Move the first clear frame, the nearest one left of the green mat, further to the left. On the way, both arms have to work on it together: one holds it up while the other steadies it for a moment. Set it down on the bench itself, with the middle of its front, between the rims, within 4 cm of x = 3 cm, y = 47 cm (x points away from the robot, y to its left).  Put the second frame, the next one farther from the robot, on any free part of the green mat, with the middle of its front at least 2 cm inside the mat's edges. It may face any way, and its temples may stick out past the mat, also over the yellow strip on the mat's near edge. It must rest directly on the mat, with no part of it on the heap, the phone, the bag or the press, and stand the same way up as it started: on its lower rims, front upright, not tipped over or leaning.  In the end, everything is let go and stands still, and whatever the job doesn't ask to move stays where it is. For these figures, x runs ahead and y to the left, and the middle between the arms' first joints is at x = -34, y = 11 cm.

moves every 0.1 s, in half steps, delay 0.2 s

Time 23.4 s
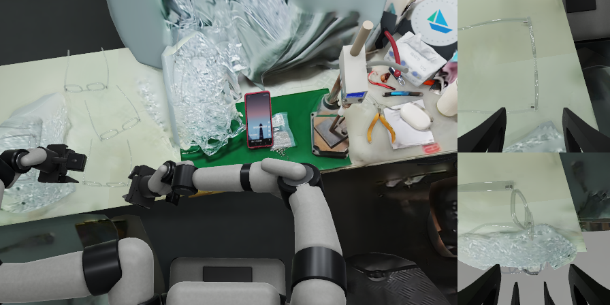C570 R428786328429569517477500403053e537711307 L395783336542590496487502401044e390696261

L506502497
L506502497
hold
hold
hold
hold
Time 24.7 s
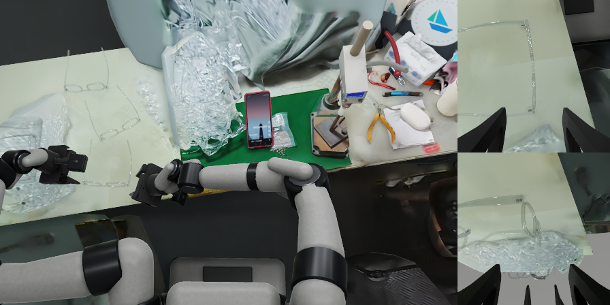C570 R438788332434573520469497405053e544710306 L396783335543590495487501401044e390696261

R651500549485536483500e592472479
R663490545485538483500e598464470
R671480535484540481500e600458459
R675470523484538481500e598452447
R673458511487536482500e594446438
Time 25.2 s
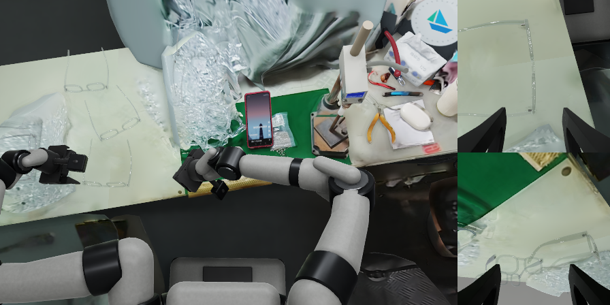C570 R474786341453584527440492420053e565702300 L396783335543590495487501401044e390696261

R668450497489536482500e588442427
R658444483489534484500e579442420
R643440472489530484500e568444416
R630440464491526485500e555446415
R612442459492522487500e543448415
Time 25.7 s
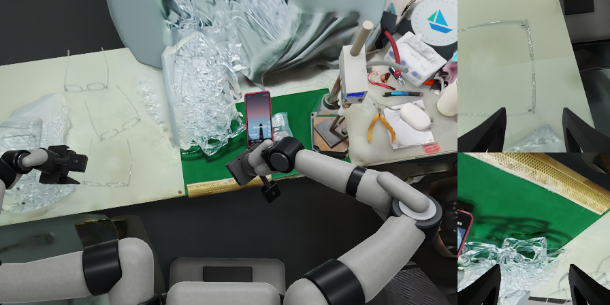C570 R513774339474593527419495442053e585689283 L396783335543590495487501401044e390696261

R596446456492520487500e532454421
R578450459494516489500e523460429
R558460463497512492500e517468440
R543472470497508494500e510476453
R525482481497504496500e505486473
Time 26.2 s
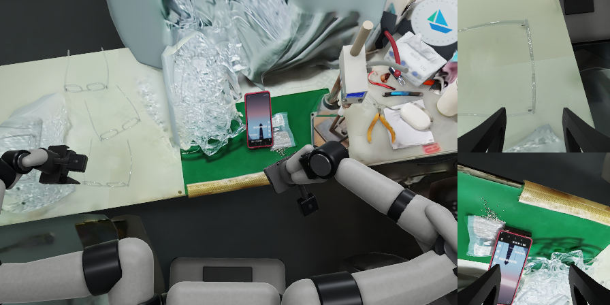C570 R535761328487596525410499455053e594679266 L396783335543590495487501401044e390696261

R509492494e502494489
hold
hold
hold
hold
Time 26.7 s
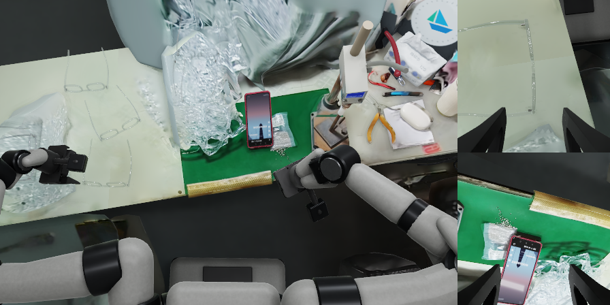C570 R538759326489596524410501457053e595677261 L396783335543590495487501401044e390697262

L505502513501496504500
L509504527499492508500
L519504549500486512500
L526506566501482516500
L525502558503486514500
L525502560500484512500
L520506565499480516500
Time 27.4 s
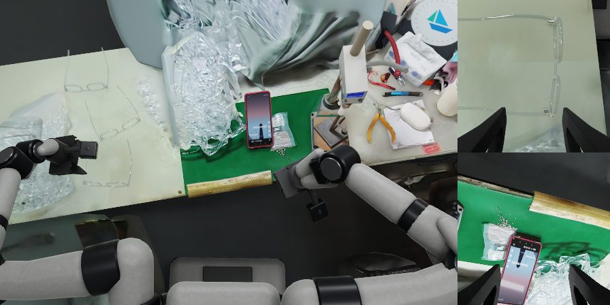C570 R538759326489597524410500457053e595677261 L401785346534594499501499400044e390701264

L528502566501484514500
L532500565501484514500
L529502570499480516500
L530504566498484513500
L528508562498482513500
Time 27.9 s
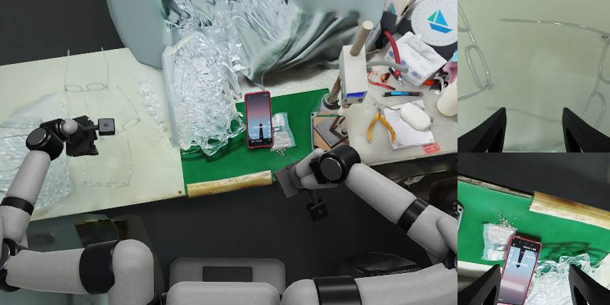C570 R538759326489597524410500457053e595677261 L406786361519598503520499402044e395711273

L524510563497480515500
L528504562499482514500
L523500538499490508500
L516500530499492506500
L503504528498490509500
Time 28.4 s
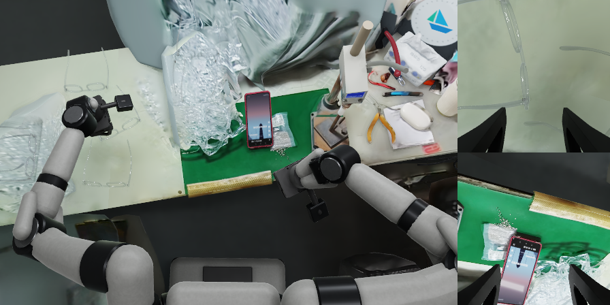C570 R538759326489597524410500457053e595677261 L413788375509600504534500406044e404718285

L509506527498492509500
L517504523499494504500e528490529
L508502519499494504500e523488524
L502498520501494504500
L499498514
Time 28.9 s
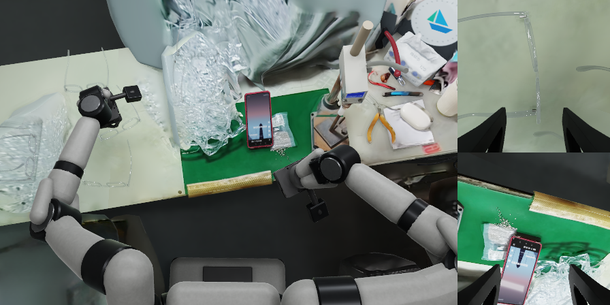C570 R538759326489597524410500457053e595677261 L414789379503600501540499408044e410719292

L502500512501498504500
L498502511501496504500
L501500514501494504500
L501502514501494504500
L498500509e512490512
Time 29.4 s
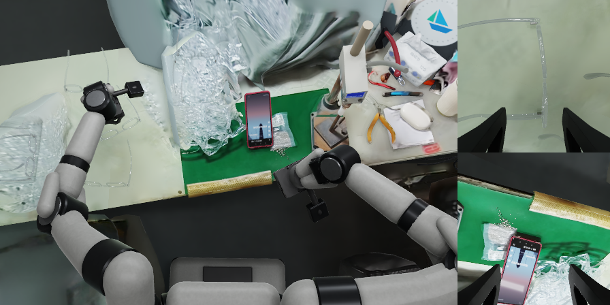C570 R538759326489597524410500457053e595677261 L415789383501600502543501410044e414718295

L497500505e505488507
L497498505
L494500503
L496502501
L496502501
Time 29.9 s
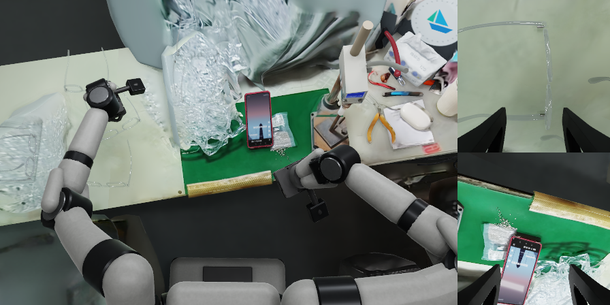C570 R538759326489597524410500457053e595677261 L415789384500600502544502410044e416717297

hold
hold
hold
hold
L499514494
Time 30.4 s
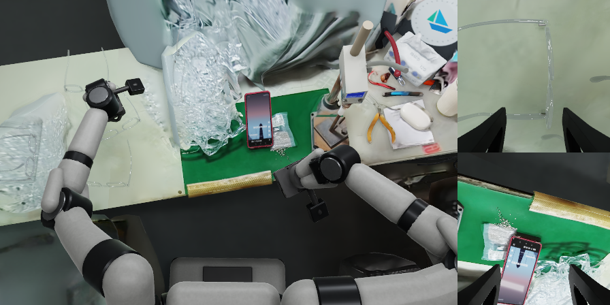C570 R538759326489597524410500457053e595677261 L415789384500600502545502411044e415717297

L496526491
L494546481
L491556473
L493552473
L497532484
L498524490
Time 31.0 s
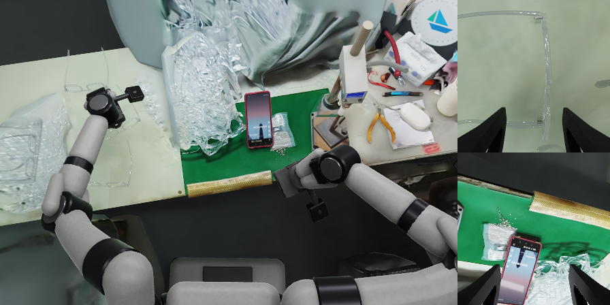C570 R538759326489597524410500457053e595677261 L413798380499600502546502411044e415720295

L499522492
L498522490
L498518490
L499514494
L499512496
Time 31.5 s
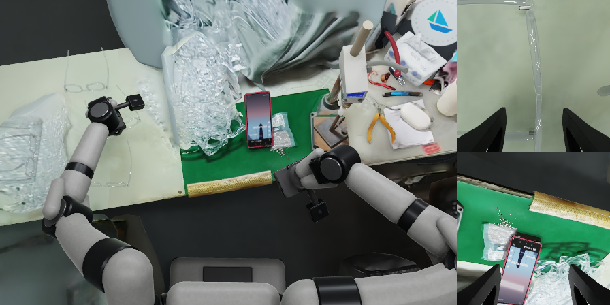C570 R538759326489597524410500457053e595677261 L412803378499600502545502411044e414723294

L502512498
L502512498
L500512498
L500508498
L500506498
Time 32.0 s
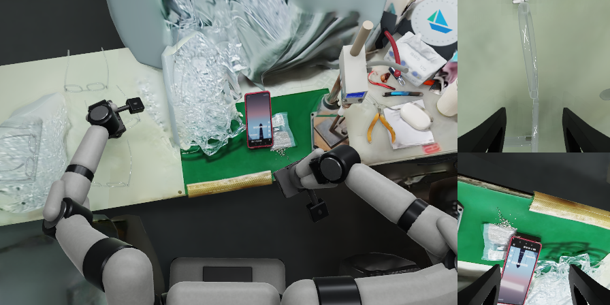C570 R538759326489597524410500457053e595677261 L412805377499600502545502411044e414724293

hold
hold
hold
L500502500500500500460
L500500500500500500460
L500500500500500500471
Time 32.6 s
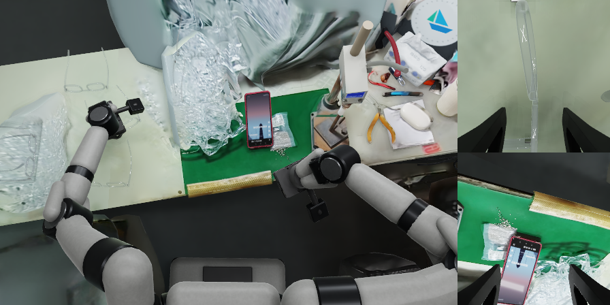C570 R538759326489597524410500457053e595677261 L412806377499600502545502411030e414725293

L500500500500500500492
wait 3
L500496500
L502492500
L501458496
L503424493
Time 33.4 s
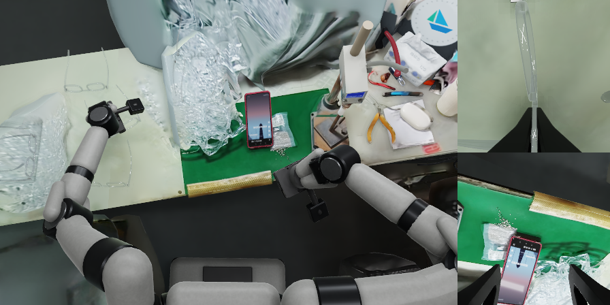C570 R538759326489597524410500457053e595677261 L412806377500600502545502411004e413723292

L499398492
L497382494
L501388492500504502498
L500400488498510502498
L499434484498520500498
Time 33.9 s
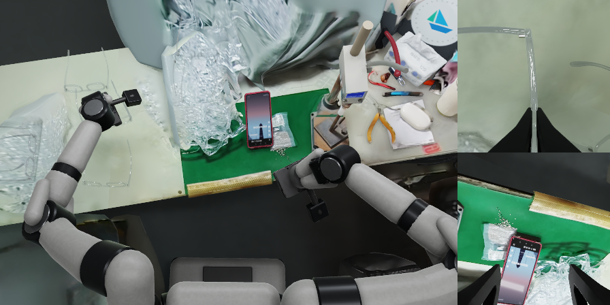C570 R538759326489597524410500457053e595677261 L414784376500600503543503410004e407714289

L501458484498530500498
L506482479498536500498e484464479
L511496473496540501498e486468480
L517494481500540500498
L521490484502540500498
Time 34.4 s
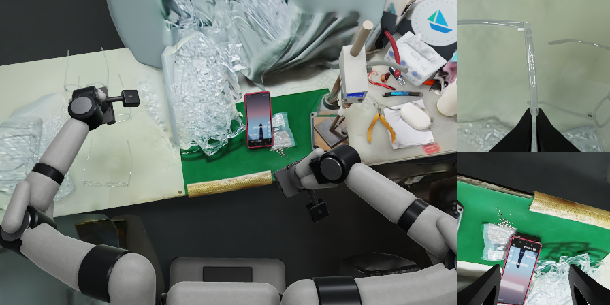C570 R538759326489597524410500457053e595677261 L415776371500600501517501402003e402705284

L529496480500540500498
L535500479500540500498
L541500480500540502498
L543498480500540502498
L547500479500542502498
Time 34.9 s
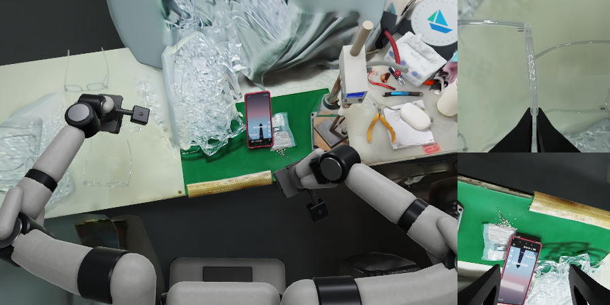C570 R538759326489597524410500457053e595677261 L423774367501600502482502402003e399702281

L547496481500542502498
L550496483500540502498
L550496483500540502498
L552496482500542502498e508488509
L554498482500542502498e510490510
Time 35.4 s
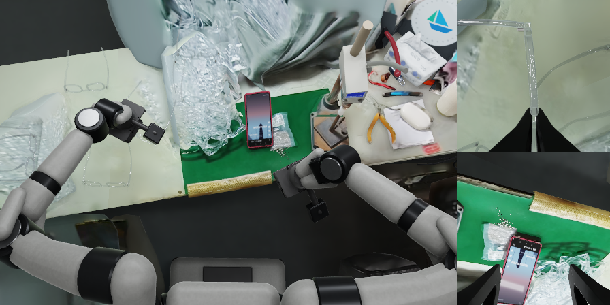C570 R538759326489597524410500457053e595677261 L435774362502600501448502415003e400701281

L553494488502542502498
L551492489504540501498
L554494486502542500498
L556496486500542500498
L553498490500542502498
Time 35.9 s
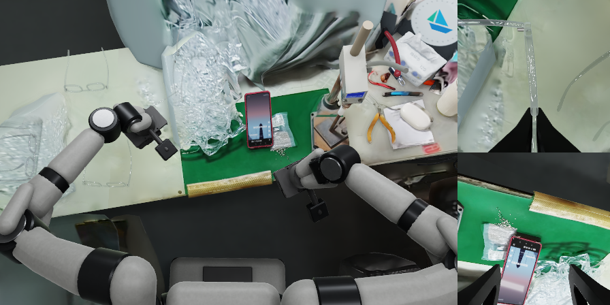C570 R538759326489597524410500457053e595677261 L449774358502600501420502439003e402702284

L551498491500542502498
L548500493501540504498
L546498496501540504498
L549498499501540504498e532498533
L549498501500540502498e537494536
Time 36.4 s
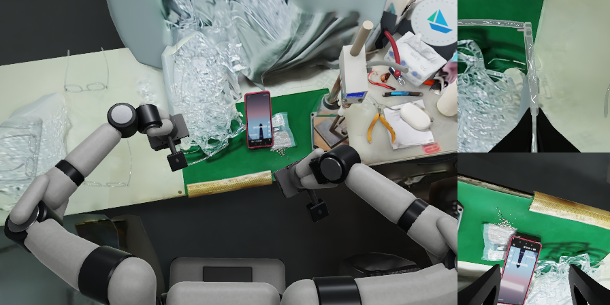C570 R538759326489597524410500457053e595677261 L463774355503600500404503473003e407705289

L551494503502542502498
L554492506502542500498
L554496504502542502498
L552496507502540502498
L552494509502540502498
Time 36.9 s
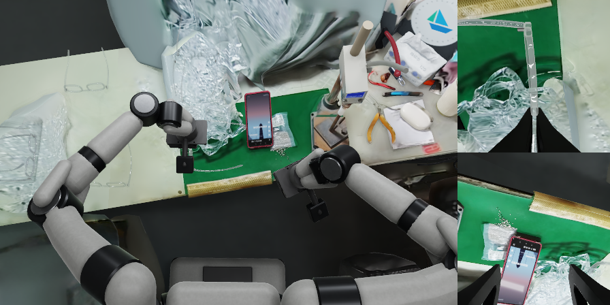C570 R538759326489597524410500457053e595677261 L476775354503600498400503510003e417706298

L550494509503540504498e557492534
L552496507505542503498e561492533
L556494506502542500498
L549512503500542500498
L545524504502540500498
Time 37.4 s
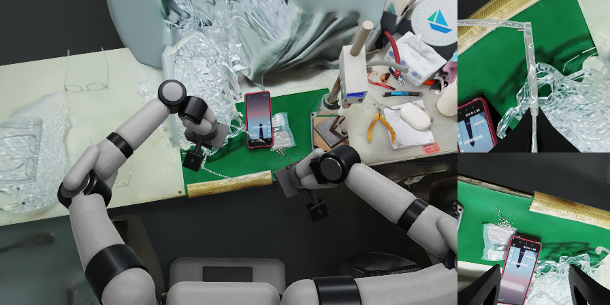C570 R538759326489597524410500457053e595677261 L489775355501600499411501545003e430709305

L536540497500536498498
L525546493498530498498
L518536497498524500498
L508516499500516502498
L511504502502516502498
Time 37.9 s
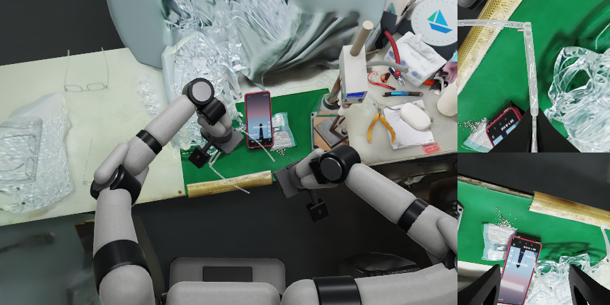C570 R538759326489597524410500457053e595677261 L495784356501600498427502568003e441715309

L507508503502518502498
L506512499502518502498
L506510499502514500498
L505516495500512500498
L503514495498510500498e507466503
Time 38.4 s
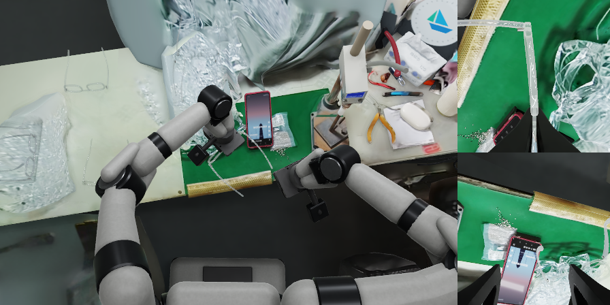C570 R538759326489597524410500457053e595677261 L497786357501600500436501577003e443714309

L506510499500512500498e511452504
L500498512504512501498
L499494518506508501498
L499500506
L499500504e502480502
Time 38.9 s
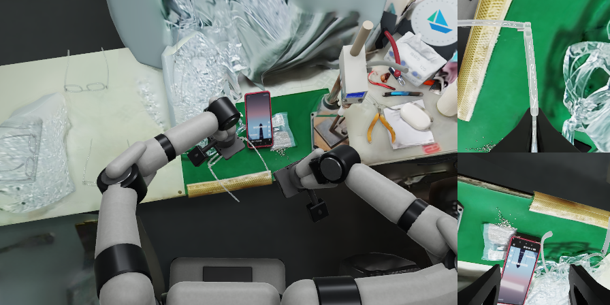C570 R538759326489597524410500457053e595677261 L498789355501600498444502583003e445710309

L499498506e502480502
L499494506
L501496508
L501498506
L501498504
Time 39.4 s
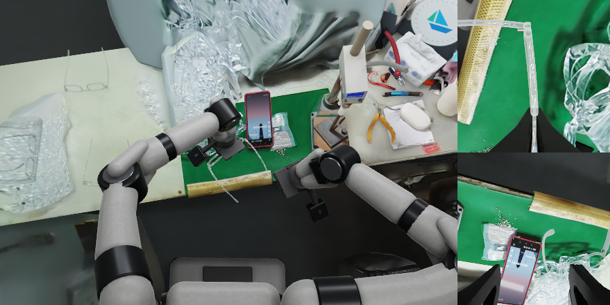C570 R538759326489597524410500457053e595677261 L497790355500600497444502583003e446709310

hold
hold
hold
hold
hold
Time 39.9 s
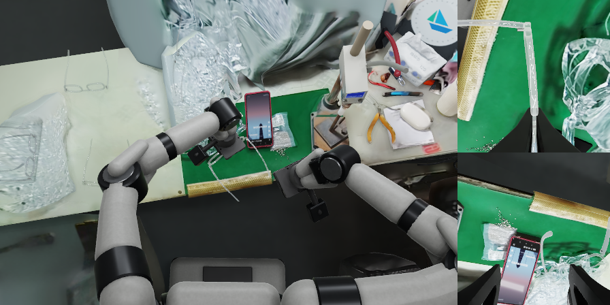C570 R538759326489597524410500457053e595677261 L498789356501600498444502583003e446708310

hold
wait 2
L498506498498498502498
L495512497495496505498
L490526492488492512498
L489536484483492519498e566490506
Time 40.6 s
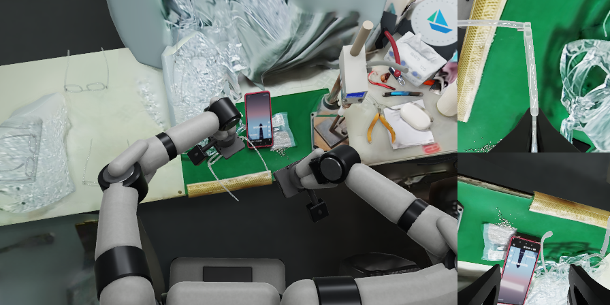C570 R538759326489597524410500457053e595677261 L497790356499600498443501582003e449708310

L492544479483494517498e572492503
L502538487488494510498
L510530498494496503498
L507538493
L504540489e539506493
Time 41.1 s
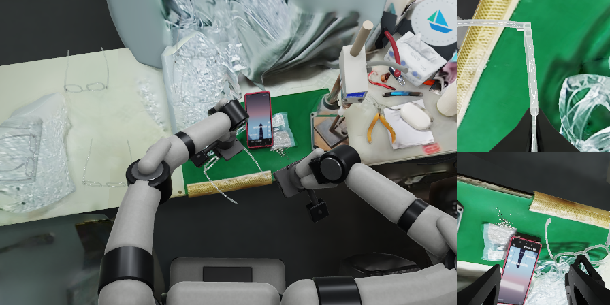C570 R538759326489597524410500457053e595677261 L494799355487598488437501578003e461708310

L502532491e541500492
L509514496
L512512500
L505512495
L503512493e521502494
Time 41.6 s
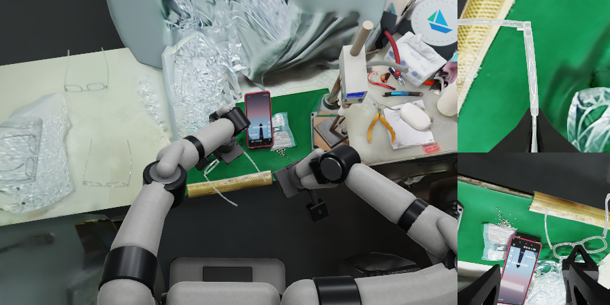C570 R538759326489597524410500457053e595677261 L494805354487598487437501577003e467710309

L503512493498500500531e517502495
L505508495498500500531
L501506494498500500523
L499502494
L499500494
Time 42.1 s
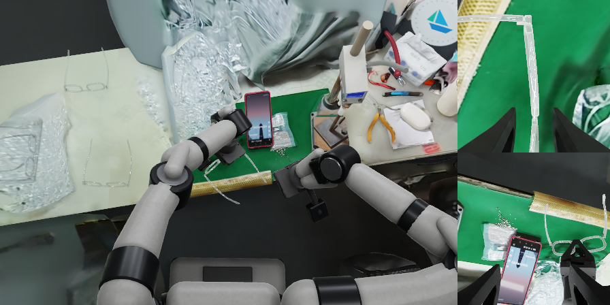C570 R538759326489597524410500457053e595677261 L494807354486598488437501578032e470710309

L503500495
L504500497
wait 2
L500498500
L500496500
L500478500
L502460500
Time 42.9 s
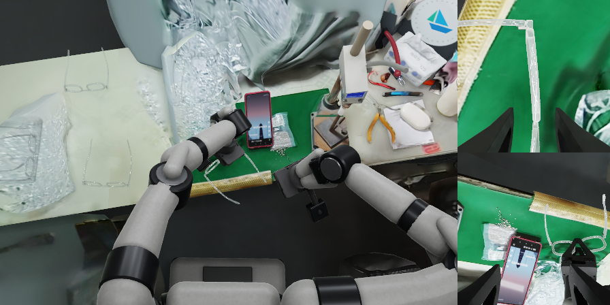C570 R538759326489597524410500457053e595677261 L494807353486598487437501578032e468709309

L493432507
L487416508
L477404498
L467400488
L460412481
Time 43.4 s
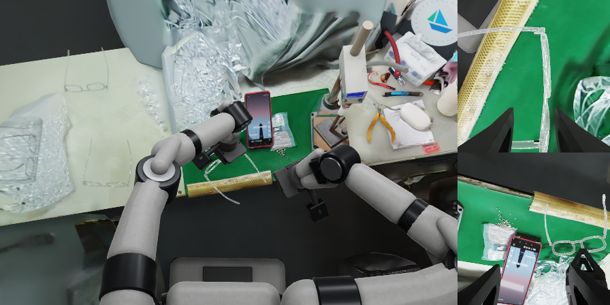C570 R538759326489597524410500457053e595677261 L495792350487598485438504578032e461700309

L456426484
L465454486
L474470493
L485486497e501476492
L492496499e505484495
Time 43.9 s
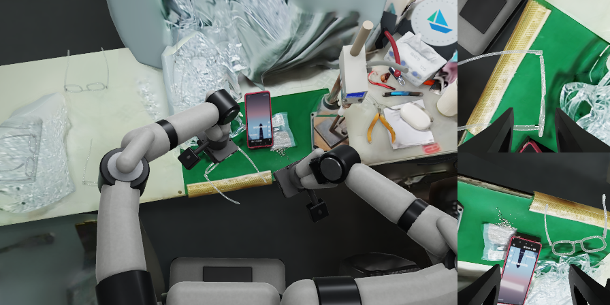C570 R538759326489597524410500457053e595677261 L488776346487598486437503578032e451686307

hold
L507498503
L505496503
L503496504
hold
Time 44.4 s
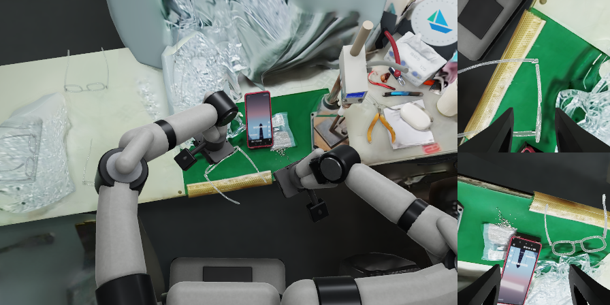C570 R538759326489597524410500457053e595677261 L486776345485598486438502578032e451684307

hold
hold
hold
hold
hold
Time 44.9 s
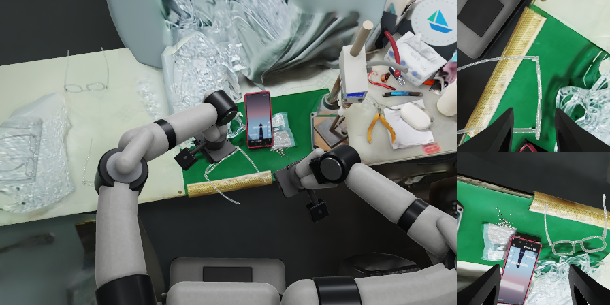C570 R538759326489597524410500457053e595677261 L487776345486598487437502578032e451684306

hold
hold
hold
hold
hold
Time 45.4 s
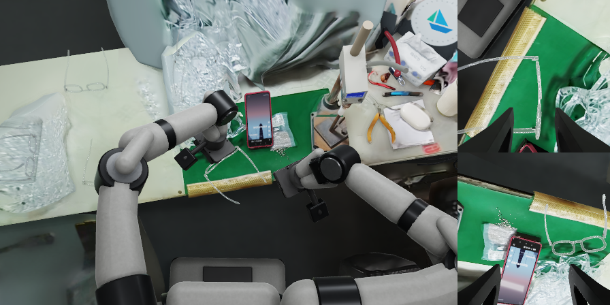C570 R538759326489597524410500457053e595677261 L487776345486598487437502578032e451684306

hold
hold
hold
hold
hold
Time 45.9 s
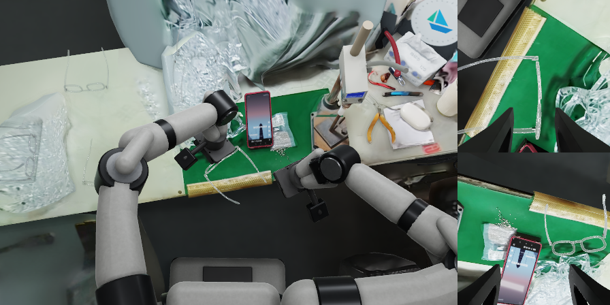C570 R538759326489597524410500457053e595677261 L487776345486598487437502578032e451684306

done
